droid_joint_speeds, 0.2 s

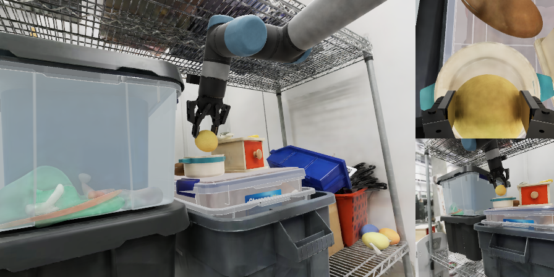R joints -186 -60 58 -114 -86 -10, 814 66 379, 44 3 -90, 9 -100 1, 50. Camera 276 345 287, 88 -47 12, -46 -88 -8

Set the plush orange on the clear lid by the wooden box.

[-0.01, -0.02, 0.02, -0.01, 0.00, -0.01, 0.88]
